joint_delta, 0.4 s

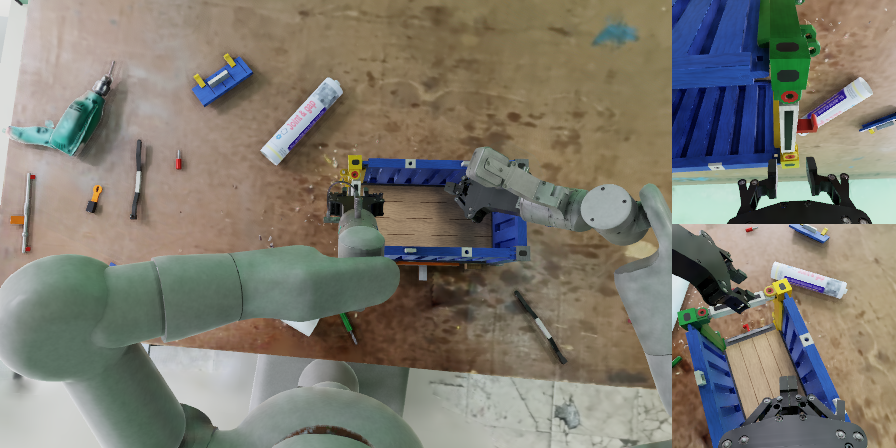R joints 119 60 -112 -96 67 29 56, 452 -130 290, 16 69 -70, 98 -19 4, 0. L joints -138 11 121 -106 -13 3 -62, 424 25 245, 49 7 -87, -14 99 0, 29. Camera 265 32 1150, 12 2 -99, 16 -99 0

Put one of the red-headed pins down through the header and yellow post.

L473559567486512423525495
